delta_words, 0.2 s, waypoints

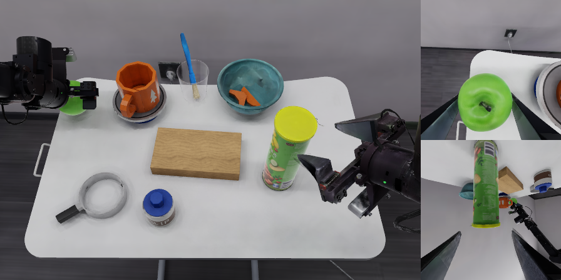R 173 488 299, -55 51 66, -77 0 -64, 87. L -334 659 530, 0 84 55, 100 -1 0, 80. Camera 708, -1 85 53, 100 1 0

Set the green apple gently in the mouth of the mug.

R right 0 open 1 L up 50 away 1 tipaway 0 close 20
